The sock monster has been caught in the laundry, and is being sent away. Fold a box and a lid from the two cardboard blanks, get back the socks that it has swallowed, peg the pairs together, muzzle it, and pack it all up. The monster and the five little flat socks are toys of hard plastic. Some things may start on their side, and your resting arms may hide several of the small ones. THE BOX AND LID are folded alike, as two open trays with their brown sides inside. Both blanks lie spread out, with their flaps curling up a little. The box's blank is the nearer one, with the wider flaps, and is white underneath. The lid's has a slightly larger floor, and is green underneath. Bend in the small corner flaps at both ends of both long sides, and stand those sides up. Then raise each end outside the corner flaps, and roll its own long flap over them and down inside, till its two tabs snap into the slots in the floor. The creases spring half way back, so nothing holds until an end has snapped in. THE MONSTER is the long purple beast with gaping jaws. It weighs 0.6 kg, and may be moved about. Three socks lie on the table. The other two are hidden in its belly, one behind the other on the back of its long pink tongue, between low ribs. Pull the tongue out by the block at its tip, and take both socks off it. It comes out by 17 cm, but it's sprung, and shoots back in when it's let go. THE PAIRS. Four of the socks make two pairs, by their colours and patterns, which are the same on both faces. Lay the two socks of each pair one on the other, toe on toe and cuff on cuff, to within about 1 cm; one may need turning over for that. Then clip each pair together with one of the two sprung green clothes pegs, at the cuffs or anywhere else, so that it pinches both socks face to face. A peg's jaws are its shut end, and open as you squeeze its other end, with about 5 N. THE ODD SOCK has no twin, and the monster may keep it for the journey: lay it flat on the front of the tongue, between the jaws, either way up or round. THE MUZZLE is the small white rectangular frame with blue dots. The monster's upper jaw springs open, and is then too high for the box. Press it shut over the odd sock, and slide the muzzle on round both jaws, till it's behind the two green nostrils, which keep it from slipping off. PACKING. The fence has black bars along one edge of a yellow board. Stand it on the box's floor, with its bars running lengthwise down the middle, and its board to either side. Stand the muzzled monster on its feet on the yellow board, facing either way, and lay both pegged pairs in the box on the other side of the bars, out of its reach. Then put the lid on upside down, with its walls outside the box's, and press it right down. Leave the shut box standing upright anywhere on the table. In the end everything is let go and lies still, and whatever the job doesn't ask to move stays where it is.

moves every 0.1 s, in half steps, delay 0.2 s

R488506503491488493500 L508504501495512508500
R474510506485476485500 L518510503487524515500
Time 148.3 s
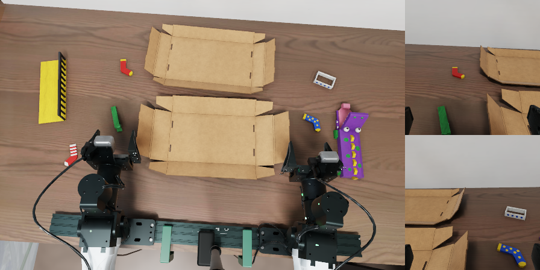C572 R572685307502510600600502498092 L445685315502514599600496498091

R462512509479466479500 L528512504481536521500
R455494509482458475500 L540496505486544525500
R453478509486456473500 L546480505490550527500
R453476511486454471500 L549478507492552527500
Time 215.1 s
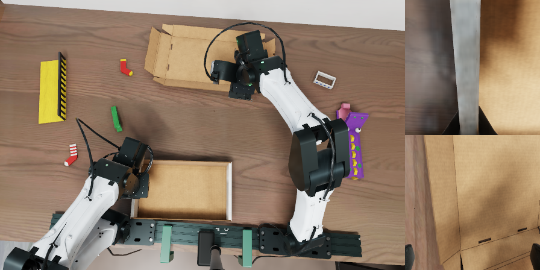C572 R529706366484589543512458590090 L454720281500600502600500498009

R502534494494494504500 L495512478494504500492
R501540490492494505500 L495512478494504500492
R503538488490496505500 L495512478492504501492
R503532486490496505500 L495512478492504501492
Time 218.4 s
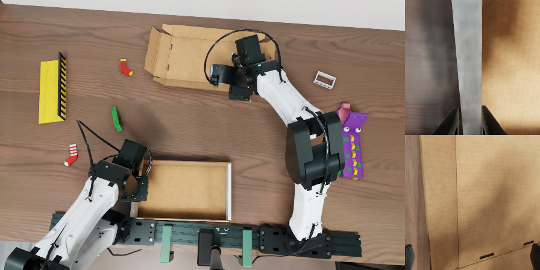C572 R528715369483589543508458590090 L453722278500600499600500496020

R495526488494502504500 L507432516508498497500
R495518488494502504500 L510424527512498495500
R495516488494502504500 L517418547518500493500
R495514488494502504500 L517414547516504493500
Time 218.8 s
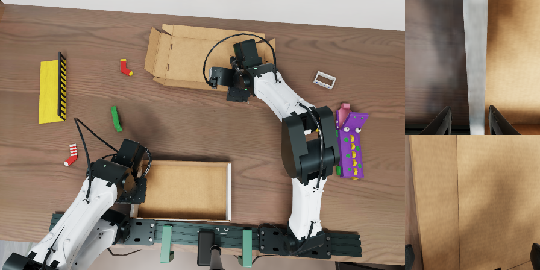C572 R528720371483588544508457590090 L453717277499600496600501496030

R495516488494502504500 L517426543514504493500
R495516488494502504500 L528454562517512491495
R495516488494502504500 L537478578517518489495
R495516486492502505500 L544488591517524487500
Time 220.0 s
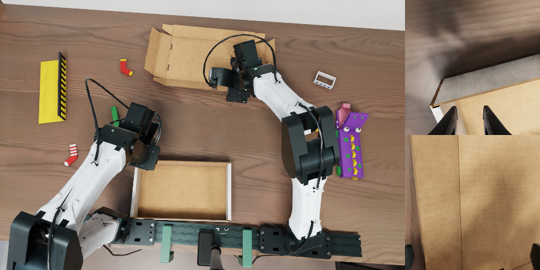C572 R528720370482588543510458590090 L463709301508599509596495472020

R495510492 L539484578517520485500
R495510492 L539484576517522485495
R495510492 L544484585519524485495
R495508492 L551486601521528483500
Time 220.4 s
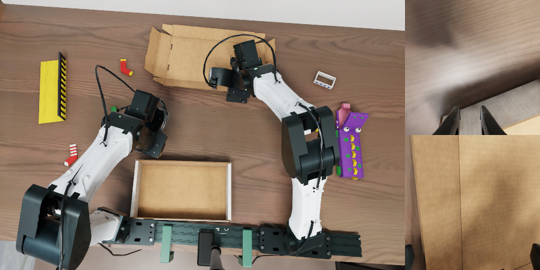C572 R528720370482588543510458590090 L468710312514598513592492461016

R495508492 L541484577517522485500
R495506492 L539482578517522485500
R497506492 L544480587519524485500
R498506494 L551482603521528483500
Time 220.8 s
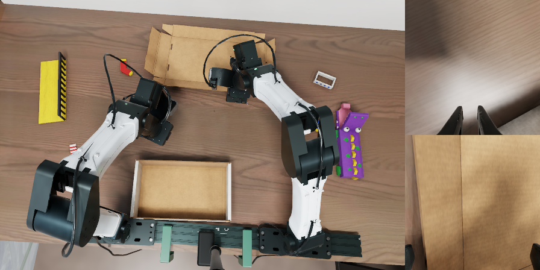C572 R527721370482589543509458590090 L473712322520597516586490451013

R498506494 L541482579517522485500
R497506492 L541484577517522485494
R498506494 L544482587519524485494
R498506494 L551484603521528483500
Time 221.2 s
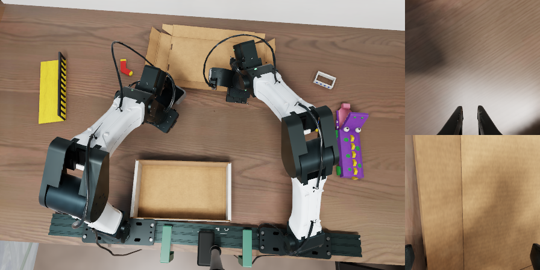C572 R527721370482589543509458590090 L478713333526595518580489440010

R498506494 L539482580517522485500
R498506494 L541482577517524485500
R498506494 L544480585519526483500
R498504494 L551484601521528481500
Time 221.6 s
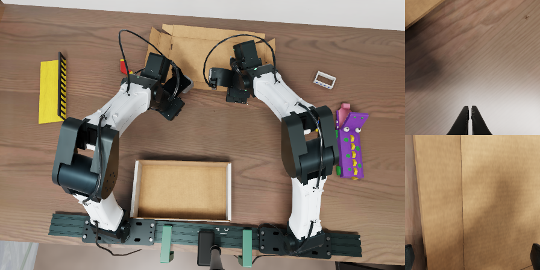C572 R527721370482589543509459591090 L483714344533593519572489431004

R500502496 L541484577517522485500
L541482577517524485500
L546480585519526483500
L550484595521528481500
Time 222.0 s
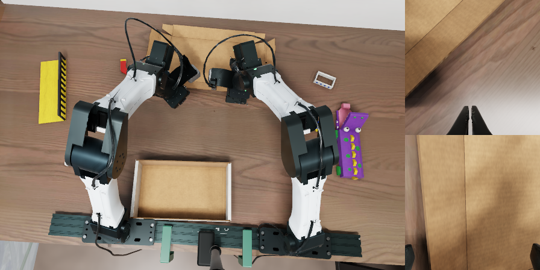C572 R527721370481589542510460591090 L488715355539590520563490423004

L537488570515522485500
L539486568513524485496
L541484577515526483500
L548484593519528481500
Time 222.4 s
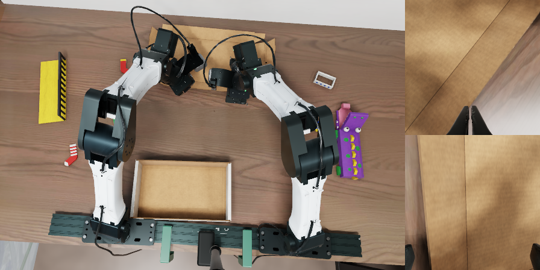C572 R527721370481589541510460591090 L494716366546586520553492416002

L537486568515522485500
L536496566515524485500
L539502572517524483500
L539508574517524483500
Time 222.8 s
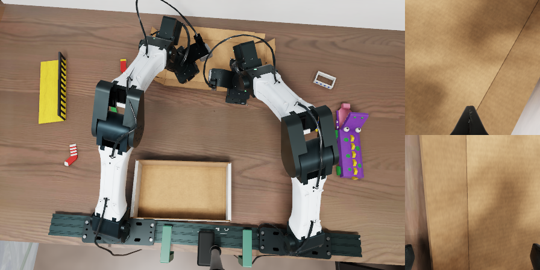C572 R527722369481589541510460591090 L499718377552583519543494410000

L525532542509518487500
L516546523507510489500
L511528515507506491500
L506526504502504494500
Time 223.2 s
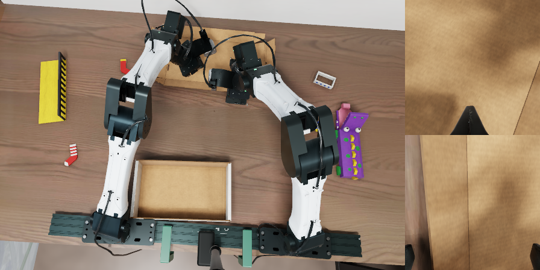C572 R527722369481589541510460591090 L503723386557581517534496406000

L502536494496502496500
L502534496496502494500
L500540494494500496500
L497550490492500499500
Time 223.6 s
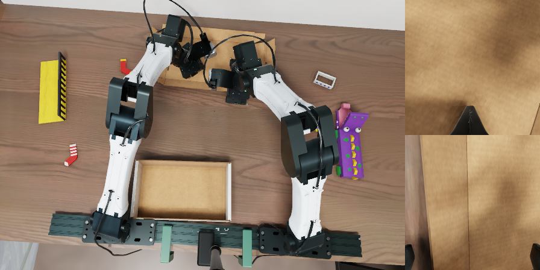C572 R527722369481589541510460591090 L503727386557580518532498405000

L497558488490500501500
L497558488490500501500
L495564486488500503500
L495570484488500503500
